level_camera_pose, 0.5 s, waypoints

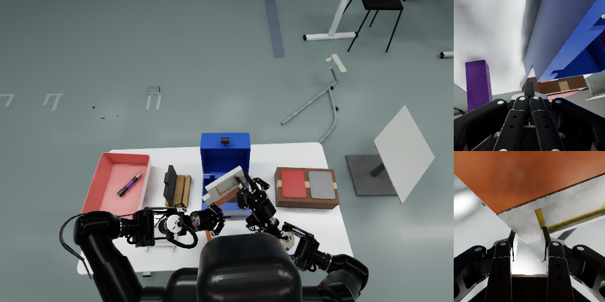R 44 805 349, -54 -50 68, -72 -15 -68, 31. L -9 1035 272, 74 62 25, -16 -20 97, 0. Camera 1157, -1 87 49, 100 1 0
R511701337446450568428485432031 L498759318574562525484480597000

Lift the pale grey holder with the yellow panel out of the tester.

R511701337446450568428485432000 L494752319581550529475486596022
